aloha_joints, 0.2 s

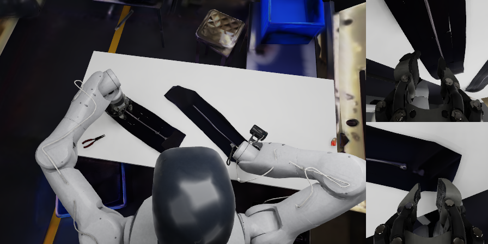R joints -109 57 102 -141 123 36 -30, 298 -284 90, 28 -21 -94, -62 -79 0, 27. L joints -14 -50 14 -65 -29 57 -76, 502 271 112, -8 -12 -99, 58 -81 5, 27. Camera 74 6 1144, 34 0 -94, -2 -100 -1
[-0.244, -0.869, 0.237, -1.142, -0.509, 0.992, -1.334, 0.23, -1.904, 1.003, 1.772, -2.459, 2.144, 0.626, -0.524, 0.22]

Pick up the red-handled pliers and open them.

[-0.562, -0.893, 0.816, -1.221, -1.234, 0.997, -0.939, 0.23, -1.903, 1.005, 1.770, -2.459, 2.144, 0.622, -0.521, 0.23]
